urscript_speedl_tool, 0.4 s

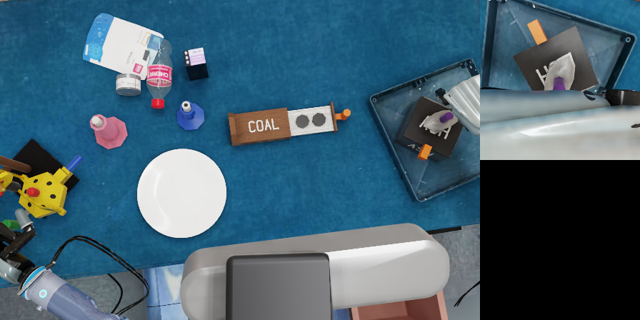R 447 951 257, 0 100 0, -62 0 78, 33, tips -33 82 131, -32 137 132, -28 83 92, -42 84 79, -72 97 92. L -434 882 44, 12 0 99, -99 0 12, 35, tips 17 79 125, 15 136 127, 15 85 84, 29 85 71, 58 99 87. Camera 1121, 0 99 16, 100 0 0

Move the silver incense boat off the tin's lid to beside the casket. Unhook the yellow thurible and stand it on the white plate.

speedl(in_tool([0.000, 0.000, 0.017, 0.00, 0.00, 0.00]), a=5) # right
rq_move(143) # right
set_thumb([0.000, 0.000, 0.000]) # right
set_index([0.000, 0.000, 0.000]) # right
set_middle([0.000, 0.000, 0.000]) # right
set_ring([0.000, 0.000, 0.000]) # right
set_little([0.000, 0.000, 0.000]) # right
speedl(in_tool([0.000, 0.001, 0.020, -0.01, 0.00, 0.00]), a=5) # left
rq_move(138) # left
set_thumb([0.000, 0.000, 0.000]) # left
set_index([0.000, 0.002, 0.000]) # left
set_middle([0.000, 0.000, 0.000]) # left
set_ring([0.000, 0.000, 0.000]) # left
set_little([0.000, 0.000, 0.000]) # left
